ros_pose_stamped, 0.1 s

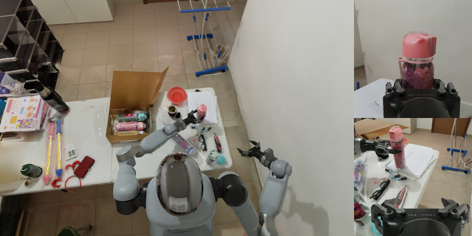R 297 -448 194, 72 33 -61, 42 -91 -1, 102. L 585 -226 140, 50 -86 -14, -87 -50 -4, 64. Camera -85 7 1404, 45 -3 -89, -8 -100 -1
right_pose: {position: {x: 0.2974, y: -0.4483, z: 0.1944}, orientation: {x: -0.876, y: -0.190, z: -0.433, w: 0.097}}
right_gripper: {position: 0.1018}
left_pose: {position: {x: 0.5853, y: -0.2255, z: 0.1399}, orientation: {x: 0.648, y: -0.389, z: 0.572, w: 0.317}}
left_gripper: {position: 0.0637}

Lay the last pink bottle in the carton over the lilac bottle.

left_pose: {position: {x: 0.5847, y: -0.2237, z: 0.1429}, orientation: {x: 0.649, y: -0.389, z: 0.572, w: 0.316}}
left_gripper: {position: 0.0230}
